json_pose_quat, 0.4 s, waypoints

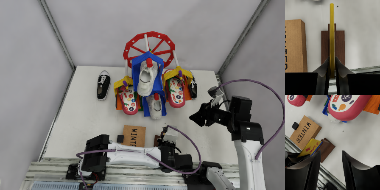R 219 -216 281, 60 62 -51, 54 -78 -31, 39. L 123 -86 136, 79 -8 -61, -12 -99 -2, 6. Camera -127 33 931, 57 0 -82, 3 -100 3
{"right": {"position": [0.219, -0.216, 0.281], "rotation": [0.273, -0.848, -0.187, -0.414], "gripper": 0.039}, "left": {"position": [0.123, -0.086, 0.136], "rotation": [0.015, 0.894, -0.058, 0.443], "gripper": 0.006}}

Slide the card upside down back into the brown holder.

{"right": {"rotation": [0.273, -0.848, -0.186, -0.413], "gripper": 0.040}, "left": {"position": [0.122, -0.087, 0.120], "rotation": [0.021, 0.895, -0.050, 0.442], "gripper": 0.000}}
